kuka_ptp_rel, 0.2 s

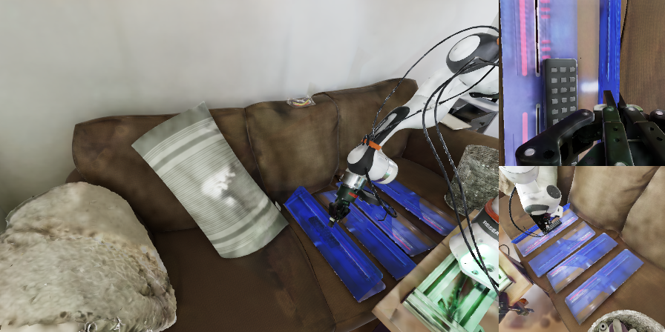R joints -42 65 29 -130 -2 167 -20, 367 90 137, -20 55 -81, 9 83 54, 4. Camera 2 738 883, 68 -44 -59, -51 -86 5

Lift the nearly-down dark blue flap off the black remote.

PTP_REL {A1 7.34, A2 -3.98, A3 -2.10, A4 -1.55, A5 1.45, A6 2.07, A7 5.59}
GRIP(0.0)
